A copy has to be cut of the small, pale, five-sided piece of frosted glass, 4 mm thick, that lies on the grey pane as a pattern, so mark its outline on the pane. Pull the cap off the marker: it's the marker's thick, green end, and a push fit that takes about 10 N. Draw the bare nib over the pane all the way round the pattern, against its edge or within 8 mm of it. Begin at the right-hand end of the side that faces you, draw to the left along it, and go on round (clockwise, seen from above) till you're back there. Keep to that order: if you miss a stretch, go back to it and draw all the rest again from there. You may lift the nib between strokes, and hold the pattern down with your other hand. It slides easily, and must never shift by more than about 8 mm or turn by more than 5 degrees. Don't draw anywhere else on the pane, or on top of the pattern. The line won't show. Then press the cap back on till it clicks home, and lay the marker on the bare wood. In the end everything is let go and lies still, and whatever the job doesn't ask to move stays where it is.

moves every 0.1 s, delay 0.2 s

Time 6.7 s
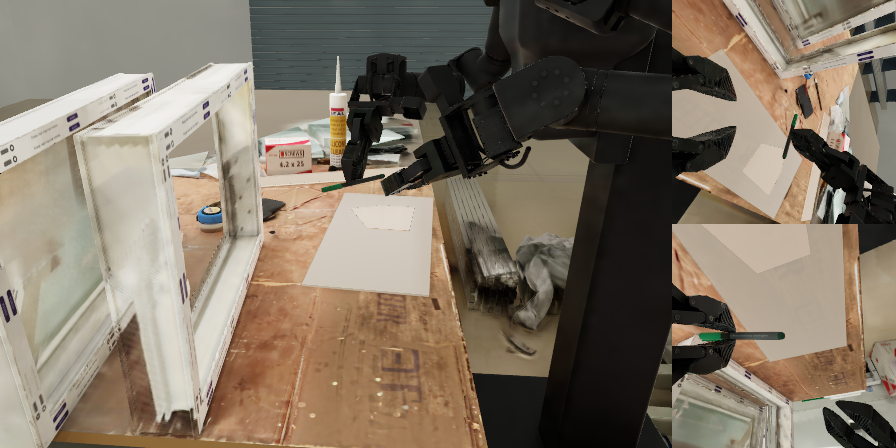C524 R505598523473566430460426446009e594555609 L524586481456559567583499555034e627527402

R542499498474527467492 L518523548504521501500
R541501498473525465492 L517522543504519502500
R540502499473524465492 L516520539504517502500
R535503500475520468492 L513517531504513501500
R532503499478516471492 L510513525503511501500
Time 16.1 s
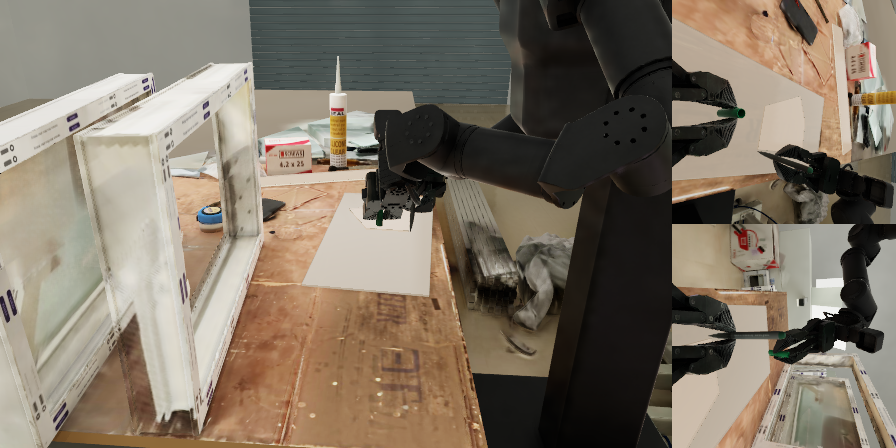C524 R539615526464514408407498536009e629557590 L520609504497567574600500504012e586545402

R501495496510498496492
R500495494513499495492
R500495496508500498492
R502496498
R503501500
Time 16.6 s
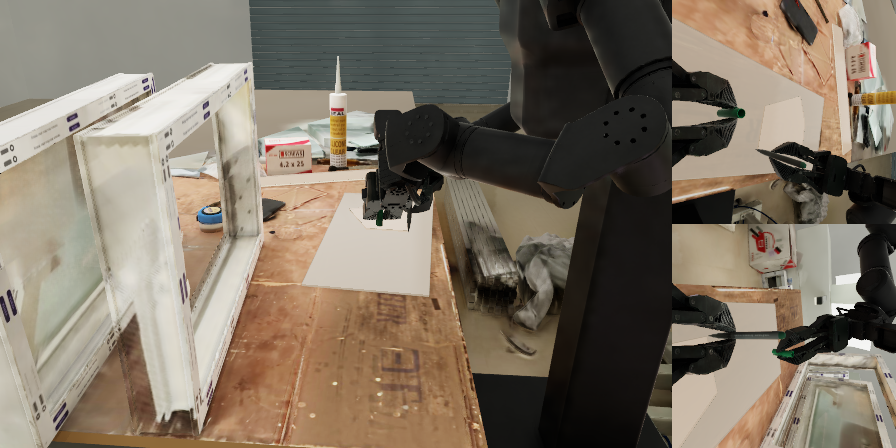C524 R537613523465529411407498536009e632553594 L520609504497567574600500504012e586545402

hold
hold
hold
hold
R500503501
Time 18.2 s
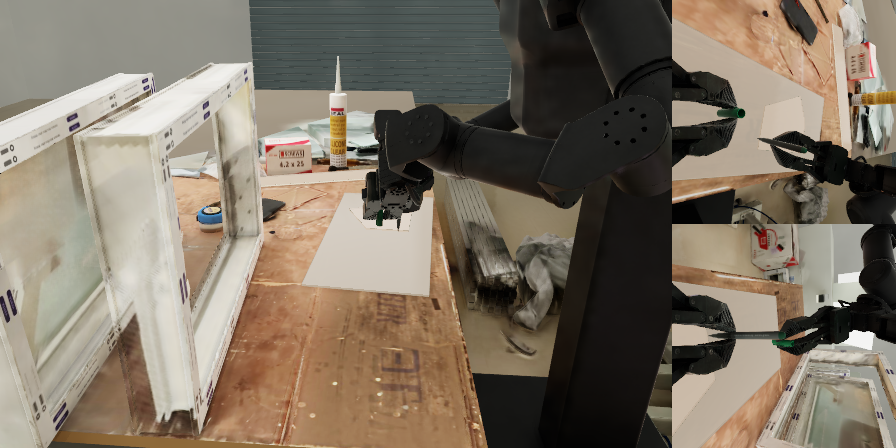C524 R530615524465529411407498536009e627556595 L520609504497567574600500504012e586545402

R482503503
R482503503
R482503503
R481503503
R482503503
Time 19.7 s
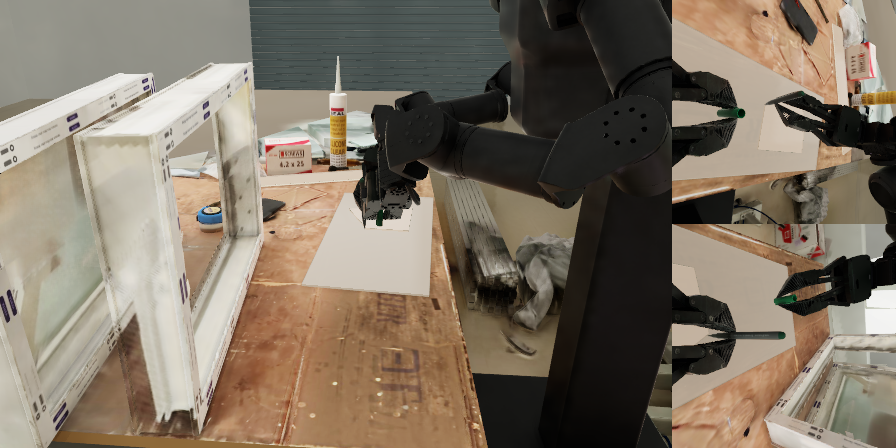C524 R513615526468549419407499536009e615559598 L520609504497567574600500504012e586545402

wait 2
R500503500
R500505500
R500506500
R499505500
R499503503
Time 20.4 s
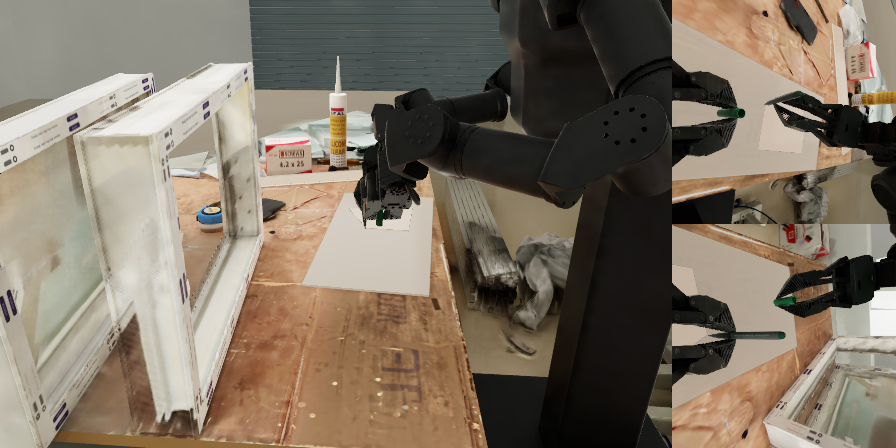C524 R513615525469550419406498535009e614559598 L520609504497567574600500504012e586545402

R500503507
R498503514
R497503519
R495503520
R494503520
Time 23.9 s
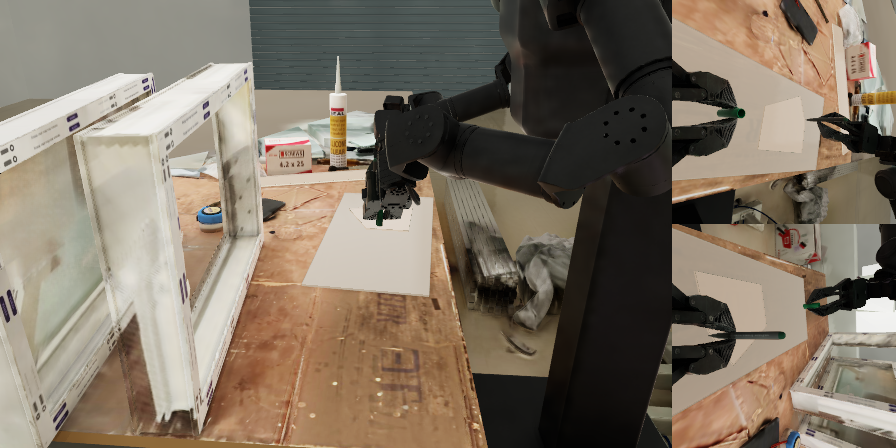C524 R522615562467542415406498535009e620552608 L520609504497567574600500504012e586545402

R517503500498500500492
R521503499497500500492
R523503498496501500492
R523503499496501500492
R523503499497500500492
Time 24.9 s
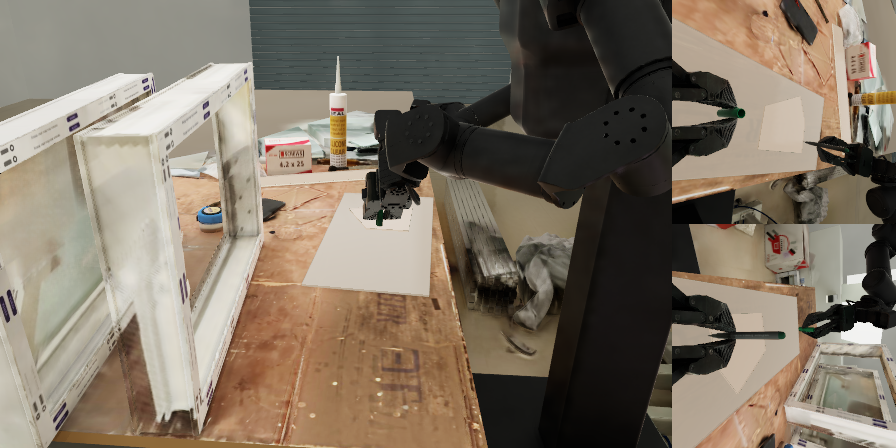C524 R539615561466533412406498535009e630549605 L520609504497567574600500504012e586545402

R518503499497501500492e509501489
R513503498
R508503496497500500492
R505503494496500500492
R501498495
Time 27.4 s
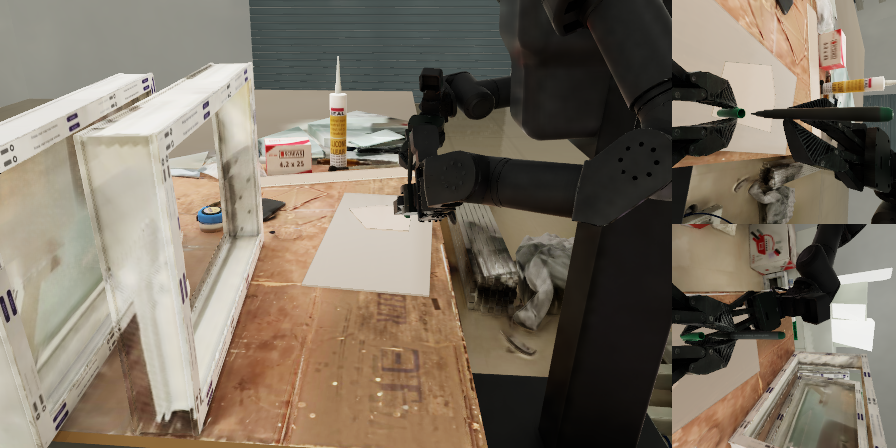C524 R536590522466533412407499536009e641547596 L537613526493550586600499509012e599553411

R499501501
R500503502
R500506501
R500509501
R500512500
R500514500
R499517501
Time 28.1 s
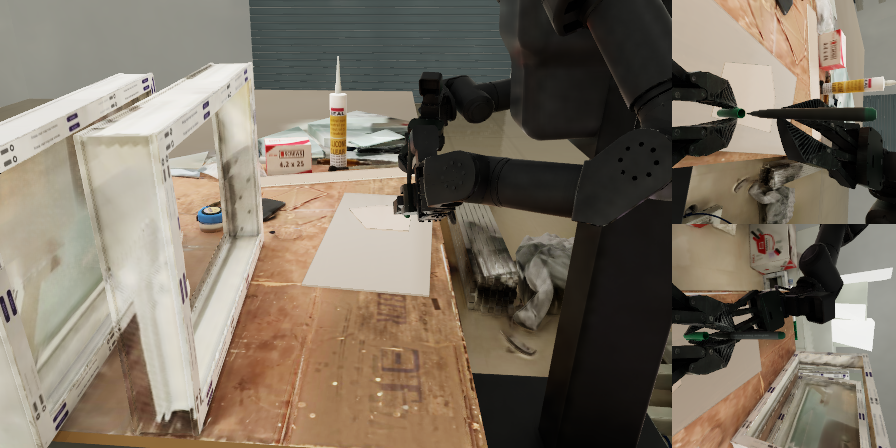C524 R536593522466532412407499535009e640547596 L537613526493550586600499509012e599553411

R499517501
R499516501
R499515501
R499514501
R500513501
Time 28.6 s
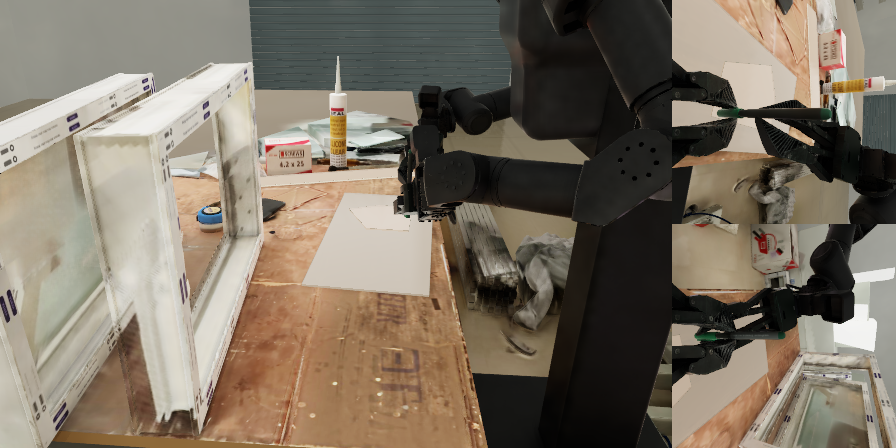C524 R536601523466533412407499535009e638549595 L537613526493550586600499509012e599553411

R500513501
R500515502 L501498501
R500513503 L501497502
R501510504502500498492 L501496502
R502505504502500497492 L502496503
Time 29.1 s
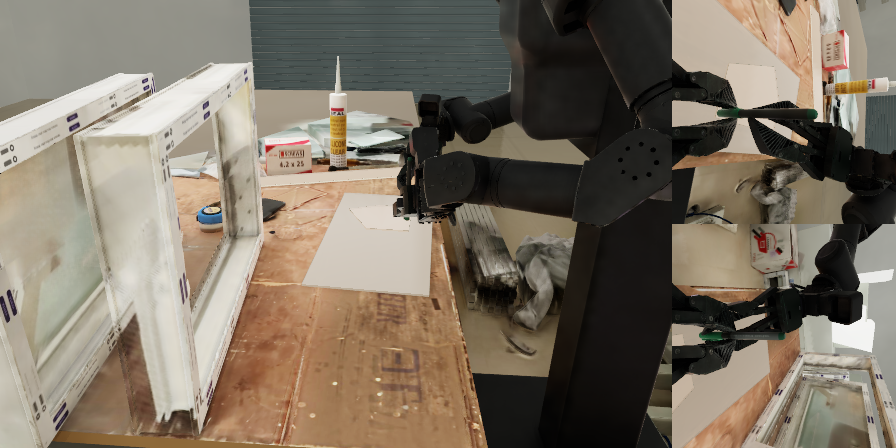C524 R536603522466531411406498535009e637551594 L537614525493551586600499509012e599553411

R502500504502500497492 L502496503
R501496504 L502496503
R501493503 L501498501
R501496502
R501499502 L501503499
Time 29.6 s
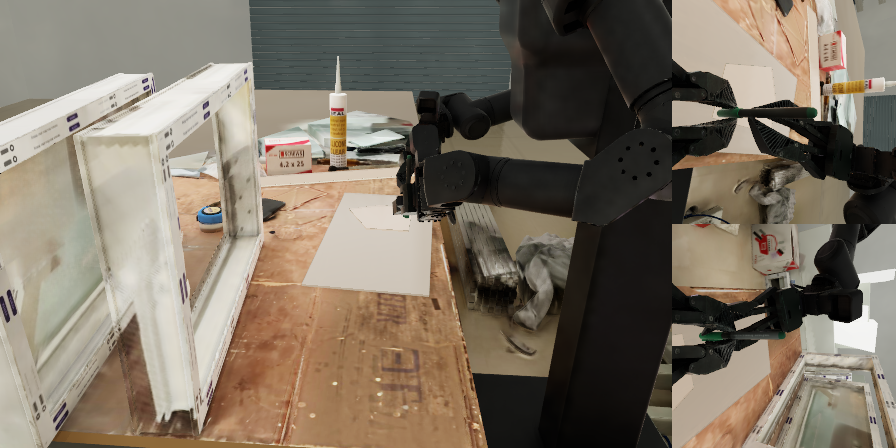C524 R536602522467533412406499535009e637550595 L537612526493550587600499509012e599553411

L501504498
L500504499
L500504499
L500503498
L500503498
L500502498
L500502498
L499502498
L499502499
L499502499
L499502499
L499501499
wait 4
L500501499500500500520
L500501499500500500520
L500501499500500500517
R502501498 L500496502501500500508
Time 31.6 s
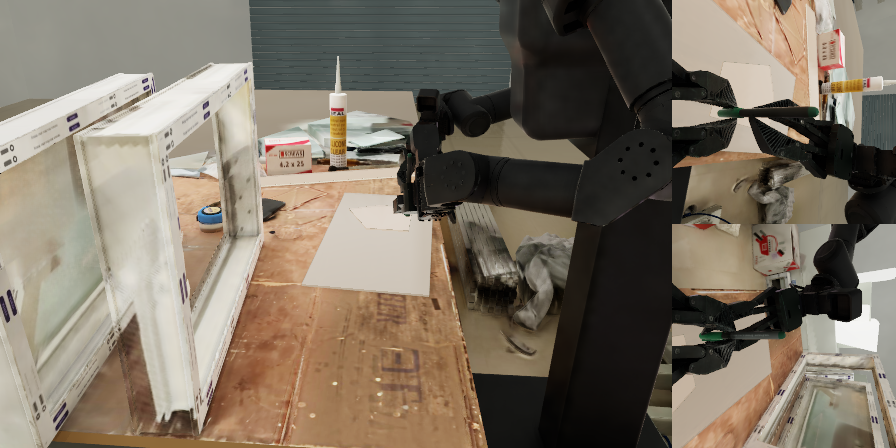C524 R536601523467533412406500535009e637550595 L537614525493551586600499509023e599553411

R502501498 L500496502
R502501498 L500497502
L500498501
L500498501
R503498505 L501496495
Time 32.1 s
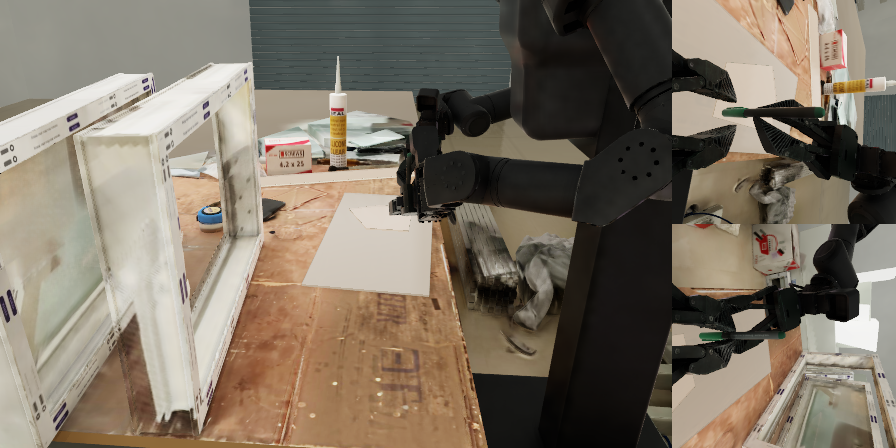C524 R536601523467533412406500535009e638549595 L537613526493550586600499509031e600552410

R505496511 L501493490
R502495524505499504492 L500486474
R499495534509498507492 L500480463
R487498547520495515492 L496477449
R477502555529492521492 L494475442
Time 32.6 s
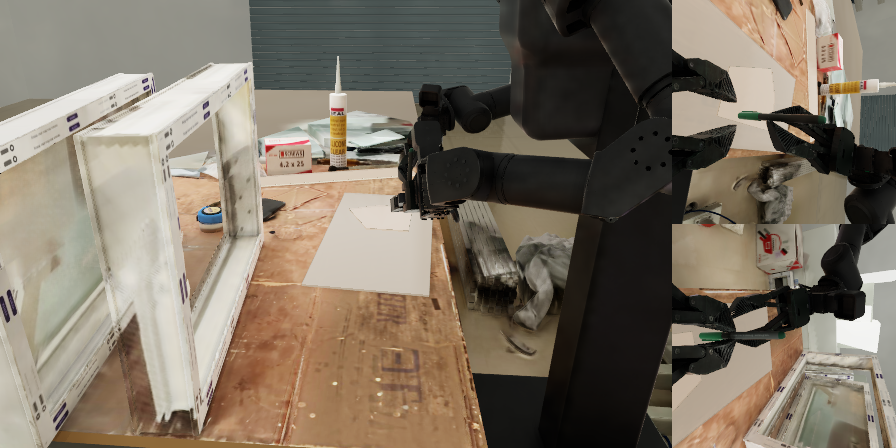C524 R537599531466536413406493534009e638547600 L537607517493549587600498509031e601545404

R470503560534488524492 L492478444
R469504562537485525492 L494481451
R472506562539482523492 L497488467
R475508561540479521492 L498494478e508488495
R479510557540476518492 L500498490e507497500
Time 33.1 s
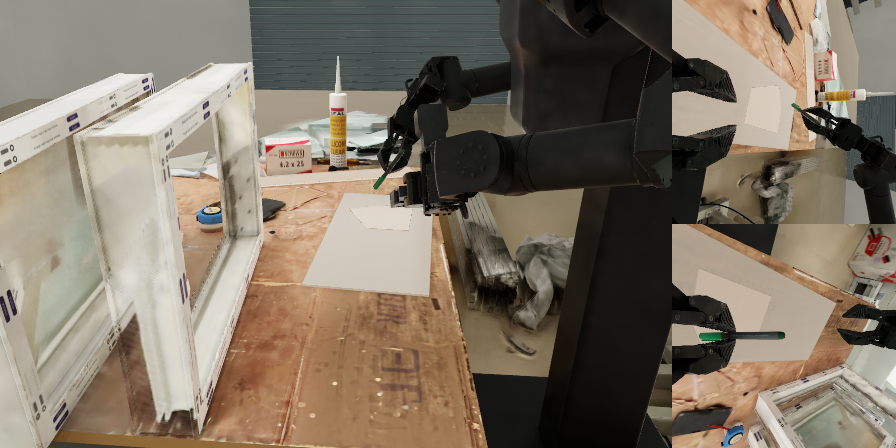C524 R524603560462568437416446492009e630540615 L534596493493549587600499509031e602529391

R482513556540474515492 L498500496
R487515553540472510492
R491517550540471507492
R495518544538470503492
R498519539535470500492
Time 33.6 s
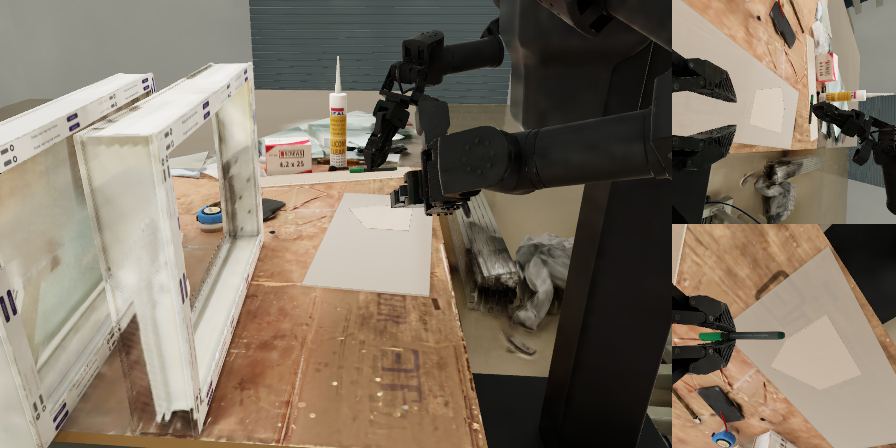C524 R517611588464590478451461422009e617532629 L534595491493550586600499508031e604526390

R498519530527477499492
R497518521519484499492
R497518509509492499492
R497518503503498500492
R497514500
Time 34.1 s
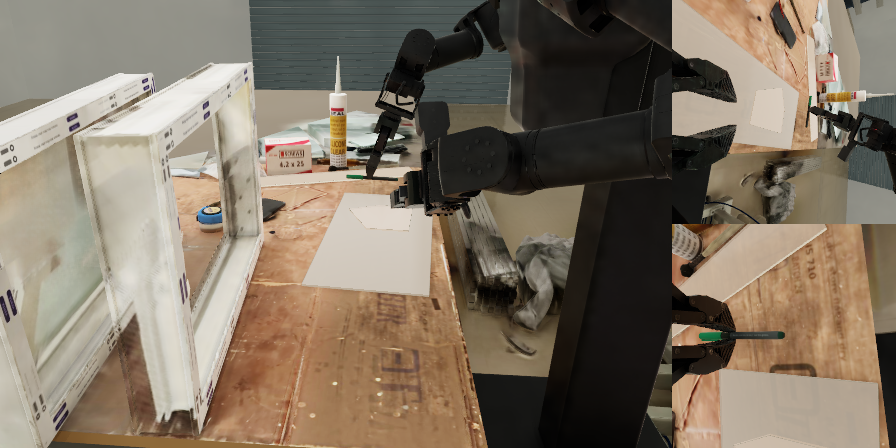C524 R518622601468595505484500401009e605528635 L534595491493550586600499509031e604526390

R499509499
R498503500
hold
hold
hold
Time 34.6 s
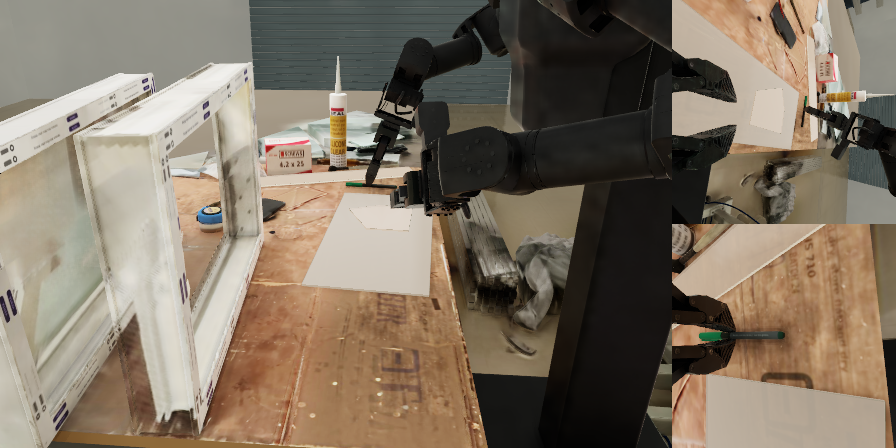C524 R517626601468595505484500401009e604530633 L534595491493550586600499509031e604526390

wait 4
R499500500500500500520
R499500500500500500520
R500500500500500500517
R501500500500500500508
hold
hold
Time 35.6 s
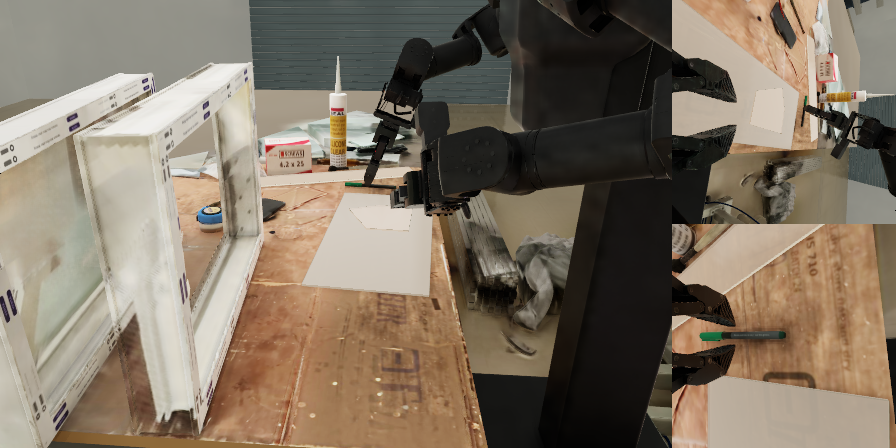C524 R517626601468595505484500401027e604530633 L534595491493550586600499509031e604526390

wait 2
R500495500
R501489500
R502477501500500500505
R503468501501500500505
R503463502501500500508
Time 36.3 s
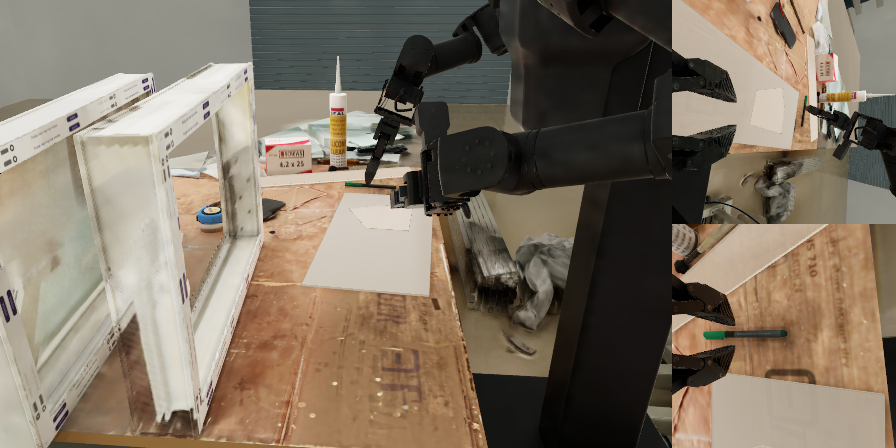C524 R517623600468595505484499401028e604528634 L534595491493550586600499509031e604526390

R504463501501499500506
R503473502501499500505
R503484502
R503494502
R502498501
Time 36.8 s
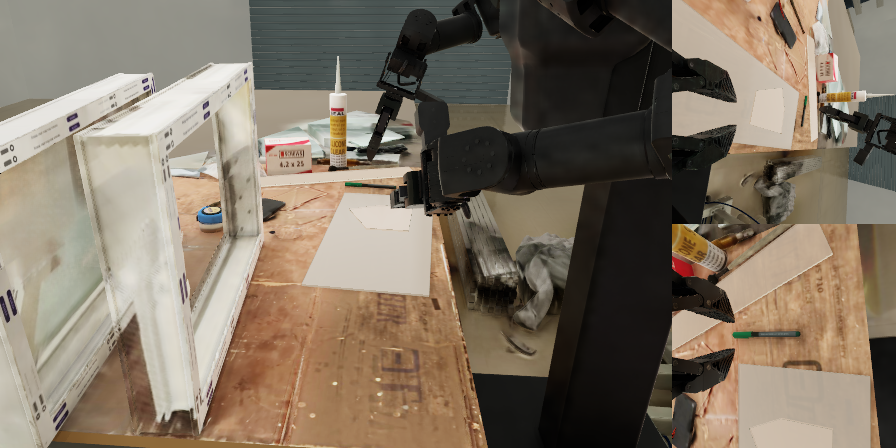C524 R518606600468594505484499401037e605519639 L534595491493550586600499509031e604526390

hold
hold
hold
hold
hold
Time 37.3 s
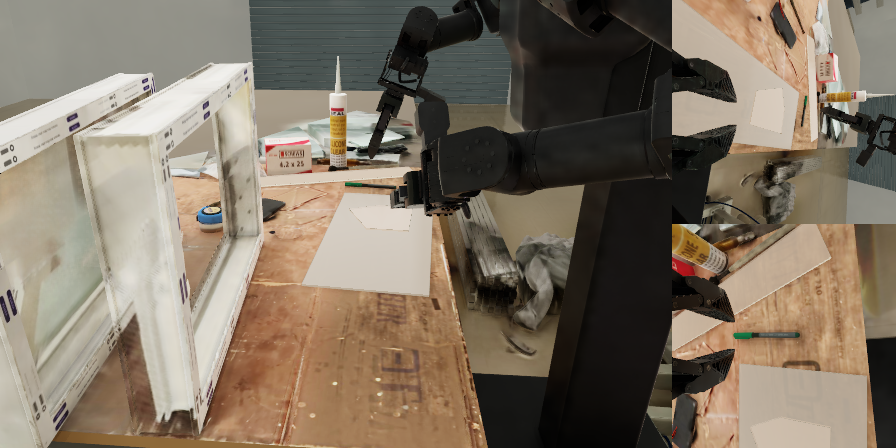C524 R519606600468595505484500401037e605517639 L534595491493550586600499509031e604526390

hold
hold
hold
hold
hold
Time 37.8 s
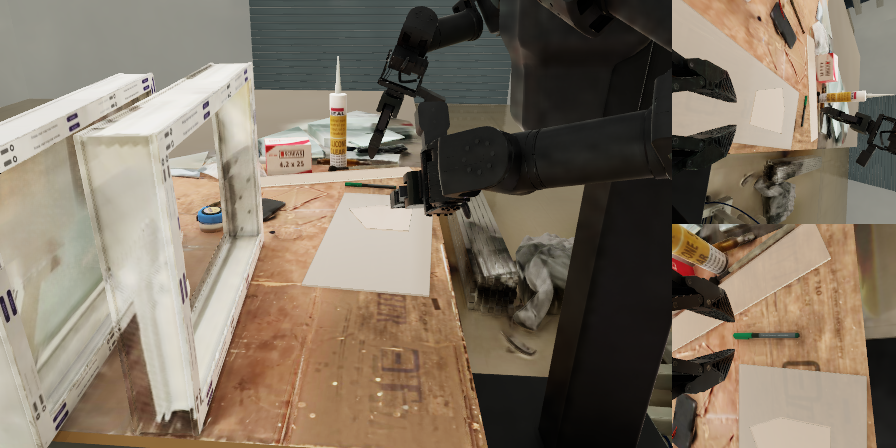C524 R519606601468595505484500401037e605517639 L534595491493550586600499509031e604526390

hold
hold
hold
hold
hold
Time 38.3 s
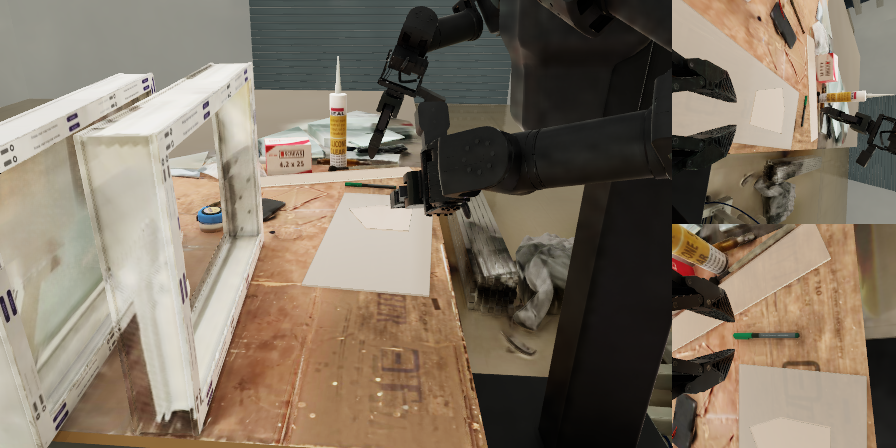C524 R519606601468595505484500401037e605517639 L534595491493550586600499509031e604526390

done
